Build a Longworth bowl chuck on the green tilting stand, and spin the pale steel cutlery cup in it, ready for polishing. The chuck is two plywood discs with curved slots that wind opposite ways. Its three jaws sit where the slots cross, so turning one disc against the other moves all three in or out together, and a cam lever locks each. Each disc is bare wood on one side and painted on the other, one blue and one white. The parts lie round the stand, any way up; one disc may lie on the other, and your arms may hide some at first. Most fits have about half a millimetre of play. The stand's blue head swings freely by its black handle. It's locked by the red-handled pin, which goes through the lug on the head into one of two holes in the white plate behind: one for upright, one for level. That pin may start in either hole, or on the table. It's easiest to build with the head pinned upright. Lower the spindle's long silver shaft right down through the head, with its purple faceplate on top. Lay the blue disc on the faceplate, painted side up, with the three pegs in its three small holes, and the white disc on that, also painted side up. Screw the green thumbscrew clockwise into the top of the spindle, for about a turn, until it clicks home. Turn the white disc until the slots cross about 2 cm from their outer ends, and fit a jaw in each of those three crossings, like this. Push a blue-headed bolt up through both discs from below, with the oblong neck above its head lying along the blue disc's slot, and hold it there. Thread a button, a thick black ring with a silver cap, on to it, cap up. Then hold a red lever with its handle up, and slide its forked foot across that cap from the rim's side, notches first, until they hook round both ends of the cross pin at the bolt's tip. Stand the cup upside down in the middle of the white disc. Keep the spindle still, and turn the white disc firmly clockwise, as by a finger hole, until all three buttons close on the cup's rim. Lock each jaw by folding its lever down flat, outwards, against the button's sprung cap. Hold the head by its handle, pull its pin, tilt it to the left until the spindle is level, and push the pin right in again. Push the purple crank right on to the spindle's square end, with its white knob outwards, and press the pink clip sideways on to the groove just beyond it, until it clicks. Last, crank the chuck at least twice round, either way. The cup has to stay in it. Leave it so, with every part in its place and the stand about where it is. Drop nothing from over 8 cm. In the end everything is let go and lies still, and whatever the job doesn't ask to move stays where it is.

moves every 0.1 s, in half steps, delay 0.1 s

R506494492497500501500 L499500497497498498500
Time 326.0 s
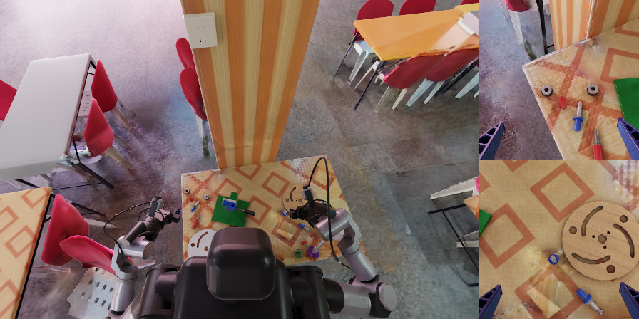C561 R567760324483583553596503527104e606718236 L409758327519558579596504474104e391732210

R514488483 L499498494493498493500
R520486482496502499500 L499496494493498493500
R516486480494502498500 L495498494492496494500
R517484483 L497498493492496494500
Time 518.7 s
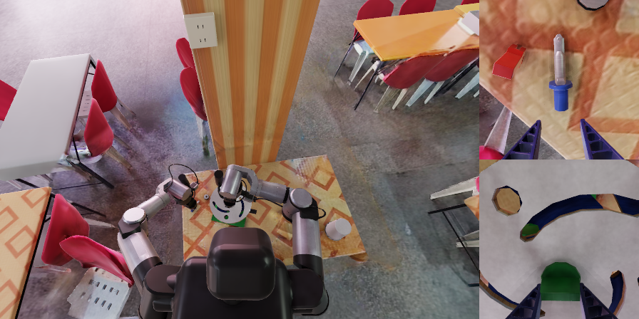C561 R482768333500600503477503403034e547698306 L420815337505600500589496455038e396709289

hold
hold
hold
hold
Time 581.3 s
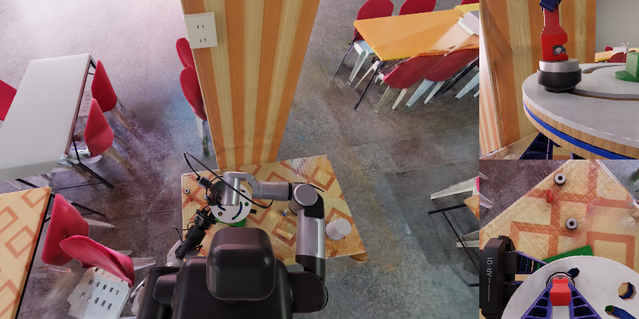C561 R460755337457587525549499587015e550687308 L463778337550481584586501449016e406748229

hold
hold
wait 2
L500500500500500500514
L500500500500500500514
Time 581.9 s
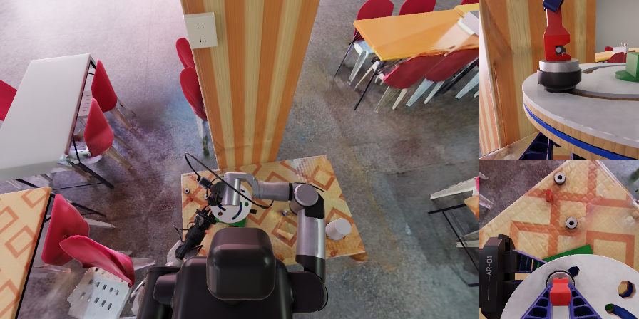C561 R460756337457587525549499587015e551687308 L463778337550481584586501449017e406748229

L500500500500500500510
hold
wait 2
R500498500500500500514 L494502491
R500498500500500500514 L489504480
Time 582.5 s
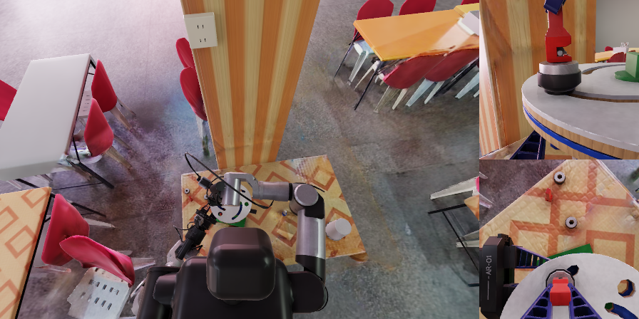C561 R460756337458587525549499587016e551687308 L462777337550480584586501449028e406748228

R500498500500500500510 L485508475
L485508475
L485510475
L493508483
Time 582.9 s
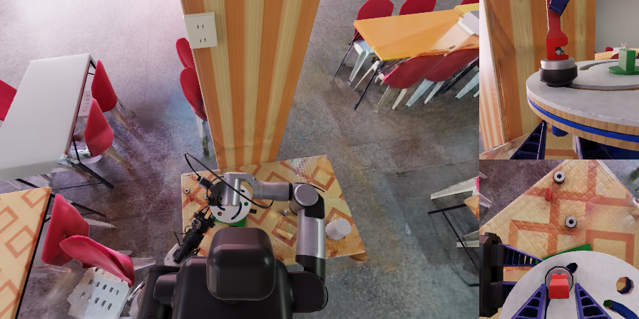C561 R460756337458587525549499587027e551687308 L459778332550480584586501449028e404747226

R505490496 L491510489494500501500
R510480492 L488510489493500503500
R512474494 L486510488493500503500
R512474494 L485510490
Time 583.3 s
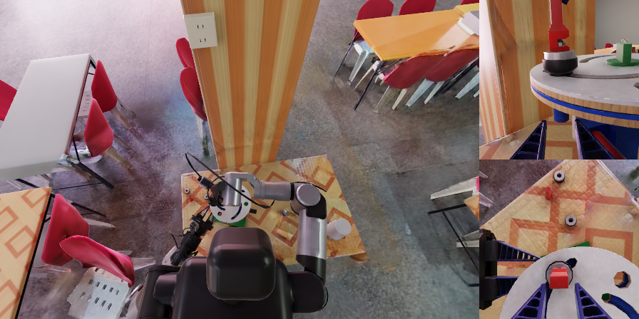C561 R462753335458587525549499587027e553686307 L457780330550483585586500449028e402745224

R512474494 L484510491496500502500
R515478493 L484512499492500504526
R519480494 L484512506489500505526
R521482495502502501500 L484510509489500505514
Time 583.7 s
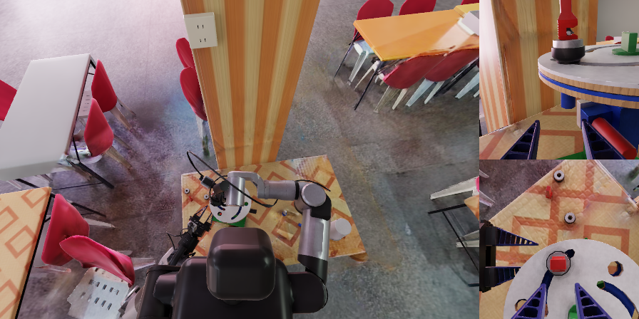C561 R466748334458587525550499587027e556683307 L454782330550489586586500449052e400744223

R517484497 L487510505491498503500
R519492496502500501511 L484512509488498504500
R524498497502502501511 L482514512487498505500
R528500498502504501505 L480512515485498507500
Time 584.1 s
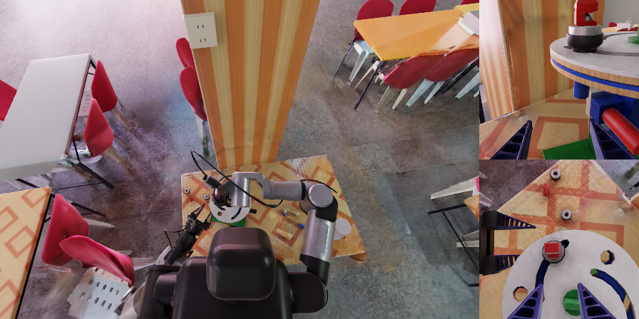C561 R470746333458587527551498586037e561682306 L450785332549498587587499451054e397742222

R524500497 L482514512487498505500
R524502497503502502500 L482510512488498504500
R526504498503504502500 L482514512487498505500
R527508497502504501500e527516492 L483512515488498506500
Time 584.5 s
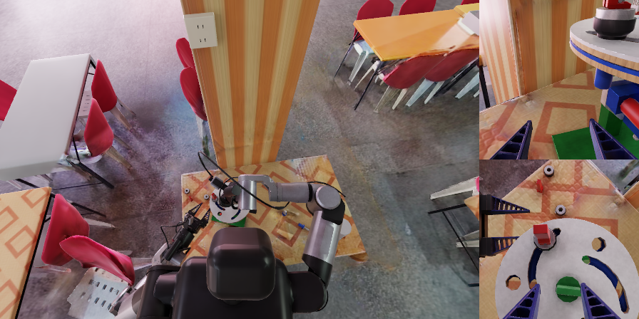C561 R476746333458586529553497585037e567682304 L446788334548509587588497452054e394739223

R526508498503504502500e527516492 L483512515487496505500
R527508497 L483512515487496505500
R516504499 L490506508493498503500
R516504499502502501500 L490504508493498503500
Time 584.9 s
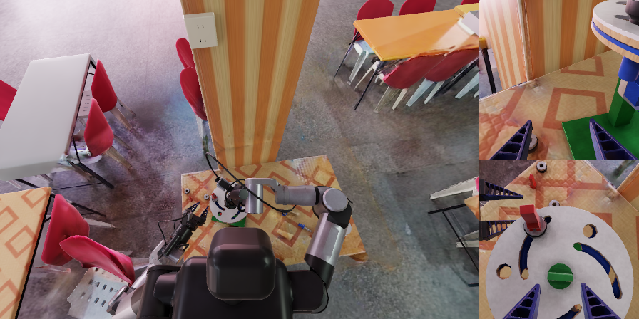C561 R481748333458585531555497583037e572684302 L443790337545518587589496455054e392738224

R523506499503504502500 L487508508491498503500
R527510499503504502500 L485508511491498503500
R527510497503504502500 L486510513491498503500
R527510497502504501500 L486510513491498503500
